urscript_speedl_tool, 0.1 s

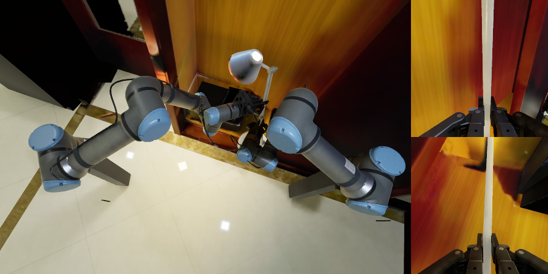R 339 1134 550, 45 41 80, -89 32 34, 14. L 305 926 557, 90 20 38, 40 -6 -91, 10. Camera 1545, 1 93 37, 100 -1 0

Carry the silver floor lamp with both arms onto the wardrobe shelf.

speedl(in_tool([-0.028, 0.002, 0.056, 0.00, 0.00, 0.00]), a=5) # right
rq_move(254) # right
speedl(in_tool([0.011, -0.045, 0.040, 0.00, 0.00, 0.00]), a=5) # left
rq_move(255) # left
